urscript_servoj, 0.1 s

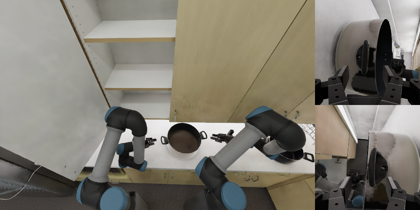R joints -238 -37 102 -68 -42 -93, 456 -419 145, 28 96 -4, 8 -7 -99, 50. L joints -200 -27 136 -258 -134 -64, 415 105 172, 35 -86 -37, 9 -36 93, 50. Camera -83 62 1161, 68 0 -73, -3 -100 -2
servoj([-4.1597, -0.6447, 1.7719, -1.1917, -0.7271, -1.6212]) # right
rq_move(106) # right
servoj([-3.4840, -0.4788, 2.3823, -4.5026, -2.3384, -1.1254]) # left
rq_move(105) # left

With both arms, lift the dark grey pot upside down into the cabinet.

servoj([-4.1583, -0.6269, 1.7562, -1.1620, -0.7086, -1.6087]) # right
servoj([-3.4964, -0.4350, 2.3544, -4.5705, -2.3243, -1.1505]) # left
